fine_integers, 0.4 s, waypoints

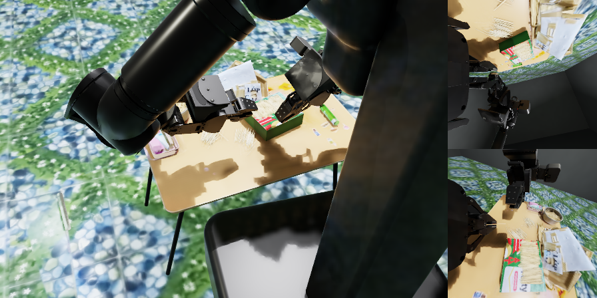R 256 19 126, 14 63 -76, 29 -76 -58, 1. L 289 97 147, 7 -97 -25, -26 -26 93, 16. Camera -457 447 835, 66 -25 -71, -36 -93 0
25554,1895,12613,-24401,-3018,-3008,59,28884,9708,14727,18180,-1913,2455,1646

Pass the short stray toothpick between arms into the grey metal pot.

25637,2305,13074,-23896,-1230,-3132,55,29075,6359,13968,17868,-1852,2302,1695
